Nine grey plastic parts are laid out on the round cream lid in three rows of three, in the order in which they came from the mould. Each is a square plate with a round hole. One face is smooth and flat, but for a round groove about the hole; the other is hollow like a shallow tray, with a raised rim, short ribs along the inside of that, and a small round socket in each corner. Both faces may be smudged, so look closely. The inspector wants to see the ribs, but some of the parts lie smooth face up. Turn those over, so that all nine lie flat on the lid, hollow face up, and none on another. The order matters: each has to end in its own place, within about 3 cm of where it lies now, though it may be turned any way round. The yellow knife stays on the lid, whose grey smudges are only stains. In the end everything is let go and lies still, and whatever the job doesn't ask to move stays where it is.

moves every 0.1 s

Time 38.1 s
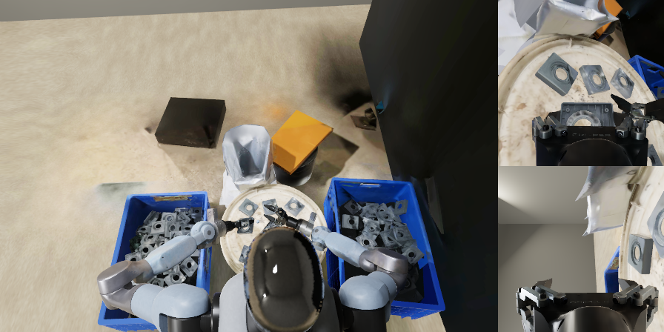C556 R508817403412501548502600501103e614757312 L491829392554572545584449482081e390743299

R501499502 L506510501505507529490
R501499502 L505518501505507529490e525518525
R501499502 L505527500504507527490e529521524
R500499502 L504533501503506524490
R500498501 L501534501502504517490
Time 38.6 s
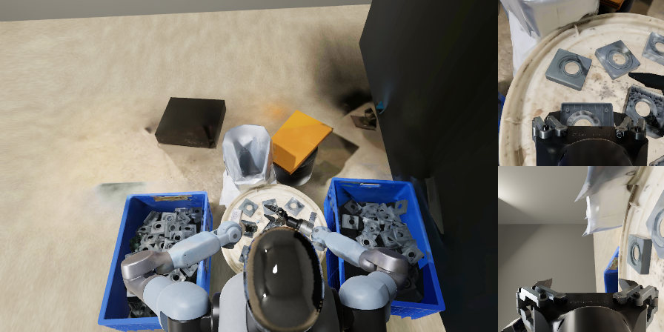C556 R508817403412501548502600501103e614757312 L492842392520586547595494470081e402751310

R500498501 L500531501501502510490
R500498501 L497524501500500505490
R500498501 L499518500
R500498501 L499511500e502496508
R501499502 L500506500e500494509
